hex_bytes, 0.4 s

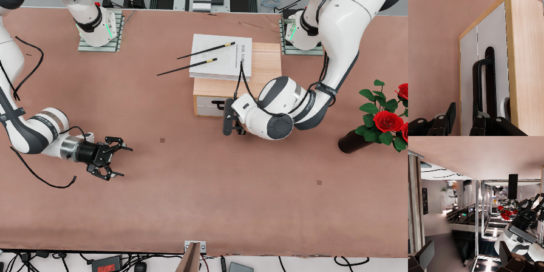R -260 839 186, 97 0 -24, 24 -1 97, 89. L 131 880 388, -19 86 48, 7 -47 88, 27. Camera 1045, 0 95 32, 100 -1 0

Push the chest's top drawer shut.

8008008008008008000008437306DD7FB7FE7FEB04
